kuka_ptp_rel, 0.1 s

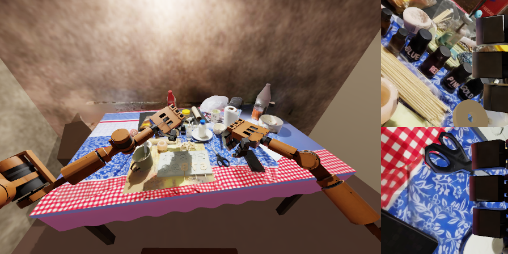R joints 139 -49 -126 -88 88 26 -34, 581 -233 126, -15 -2 -99, -97 21 14, 43, tips -133 -54 130, -143 -102 130, -120 -130 128, -97 -155 115. L joints -144 -70 -32 78 49 -5 110, 732 108 144, 30 27 -92, 94 10 34, 47, tips -132 58 131, -150 121 126, -116 139 127, -91 163 116. Torso joints 470. Base. Camera 82 -1 637, 82 0 -57, 0 -100 1

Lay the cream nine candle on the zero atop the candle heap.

R: GRIP(41.3)
L: PTP_REL {A1 -0.06, A2 -4.02, A3 -0.71, A4 -2.89, A5 -1.53, A6 -5.21, A7 3.93}
L: GRIP(46.5)
